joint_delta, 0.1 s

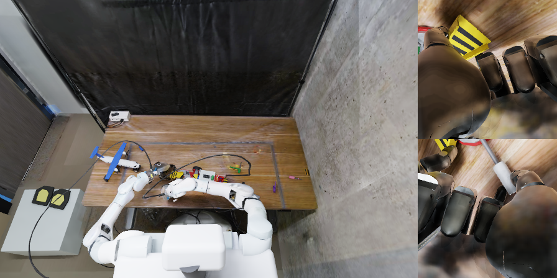R joints -7 -11 -80 -95 -66 32 55, 378 148 20, 43 -39 -82, -15 -92 36, 13, tips -24 -150 235, -24 -171 237, -7 -144 142, 13 -146 138, 32 -150 128. L joints 53 52 25 -94 27 -16 -17, 505 176 19, -7 -43 -90, 99 -15 0, 47, tips -37 141 234, -38 201 235, -12 152 144, 5 158 133, 24 162 123. Camera -106 -29 1373, 55 -2 -83, -2 -100 2

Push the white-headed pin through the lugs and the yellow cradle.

R509504502513505509493487i500500500r500500500l500500500 L500500500500500500500453t500500500m500500500
